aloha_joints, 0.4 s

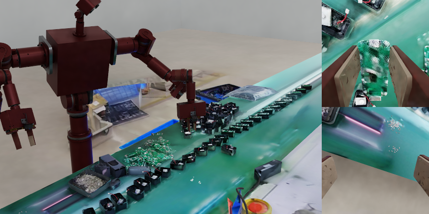R joints 152 -59 -87 -115 41 130 -23, 488 -413 228, 46 3 -89, 57 -78 27, 74. L joints 20 64 -42 -89 -51 105 -26, 540 400 112, 9 -1 -100, -29 -96 -2, 25. Base. Head 44 51. Camera 1852 -705 854, -77 54 -34, 57 82 0
[0.351, 1.126, -0.736, -1.548, -0.882, 1.833, -0.456, 0.34, 2.658, -1.024, -1.521, -2.014, 0.720, 2.263, -0.406, 1.00, 0.000, 0.000, 0.000, 0.773, 0.898]

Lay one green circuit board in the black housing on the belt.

[0.338, 1.126, -0.721, -1.499, -0.888, 1.806, -0.456, 0.19, 2.659, -1.024, -1.521, -2.014, 0.720, 2.263, -0.406, 1.00, 0.000, 0.000, 0.000, 0.772, 0.898]
